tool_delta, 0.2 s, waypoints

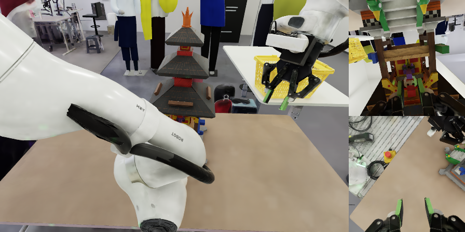R 278 262 447, -29 93 -24, -64 0 77, 42. L 23 413 503, 13 14 98, -99 1 13, 28. Camera 577, 1 57 82, 100 -2 0

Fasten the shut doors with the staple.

R500500500500500500499 L500500484500499500500
